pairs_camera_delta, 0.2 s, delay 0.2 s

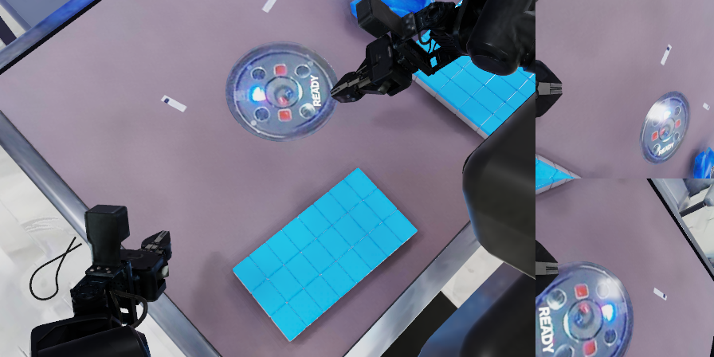R 129 -147 959, -69 37 62, -1 -86 51, 0. L -166 102 878, 25 -37 89, 97 7 -24, 0. Camera 972, 0 -34 -94

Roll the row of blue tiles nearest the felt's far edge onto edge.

R: position x=+29 y=+42 z=+8 rotation rx=-6.4 ry=+4.4 rz=-15.9 | L: position x=+30 y=+33 z=+7 rotation rx=-9.9 ry=+8.8 rz=+11.5
